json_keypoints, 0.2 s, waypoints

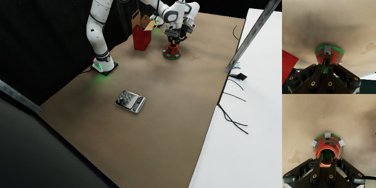R 452 -24 104, 0 -1 -100, -100 7 0, 37. L 460 60 90, -11 -61 -78, 99 -10 -6, 15. Camera 811 -1087 771, -37 48 -80, 84 54 -6
{"right": {"points": [452.1, -23.2, 223.5, 480.4, -25.9, 103.5, 423.5, -21.7, 103.5]}, "left": {"points": [473.1, 133.6, 183.6, 476.7, 58.7, 88.4, 442.3, 62.2, 90.6]}}

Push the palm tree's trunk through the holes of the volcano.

{"right": {"points": [452.0, -23.2, 223.6, 500.4, -27.3, 103.6, 403.2, -20.4, 103.7]}, "left": {"points": [473.6, 132.2, 198.8, 469.9, 58.0, 104.1, 449.8, 60.1, 105.4]}}
